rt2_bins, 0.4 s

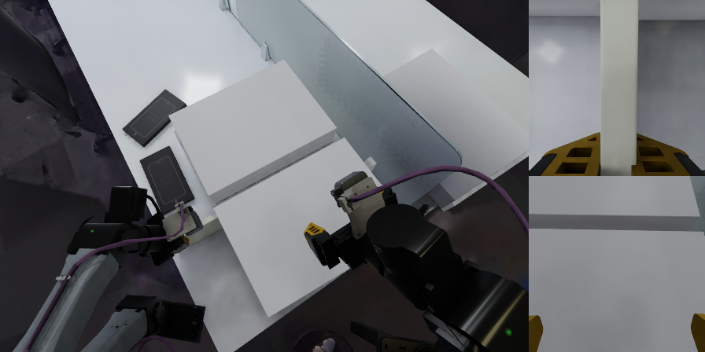R 234 -62 291, 60 47 -65, 62 -78 1, 93. L 190 278 69, 23 -31 -92, -80 -60 0, 10. Camera 95 12 778, 36 11 -93, 14 -99 -7

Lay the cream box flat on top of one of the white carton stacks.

0 128 128 128 128 128 128 0 110 149 140 127 127 129 255
